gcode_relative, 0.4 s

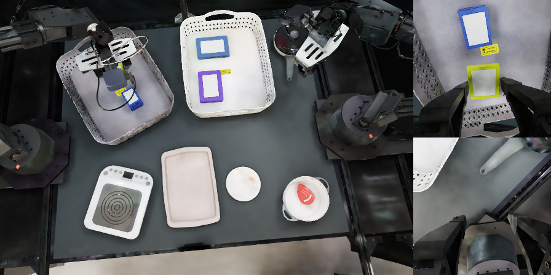R 140 -331 142, -1 0 -100, 63 -78 0, 52. L 203 204 99, -1 2 -100, -34 94 2, 40. Camera -232 -28 833, 28 -1 -96, -8 -100 -1

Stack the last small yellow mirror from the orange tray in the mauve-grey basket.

T1 G91 G1 X0.0 Y0.0 Z0.0 A0.0 B0.0 C0.0 S52.6
T2 G91 G1 X30.3 Y19.3 Z-14.2 A-0.1 B0.3 C6.6 S34.4
